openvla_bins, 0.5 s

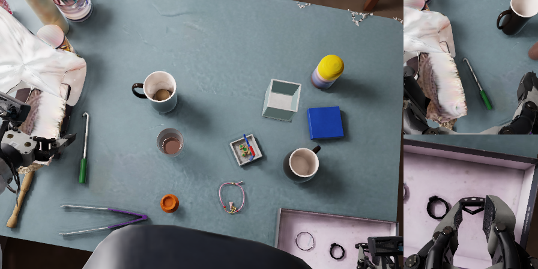R 395 276 953, -3 -46 89, 100 -4 2, 28. L -326 -26 847, 34 -58 74, 91 40 -10, 120. Camera 1039, 0 -23 -97

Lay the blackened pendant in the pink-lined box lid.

129 130 135 128 128 128 45 128 128 128 128 128 128 255
